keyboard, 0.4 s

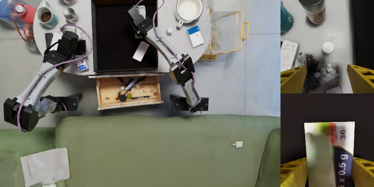R 75 1071 283, 1 95 32, 99 -5 10, 64. L -259 1000 177, 0 87 49, 100 0 0, 65. Camera 1101, 7 99 -8, 100 -7 0

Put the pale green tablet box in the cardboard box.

R> z19 L> d1 f32 w16 x1
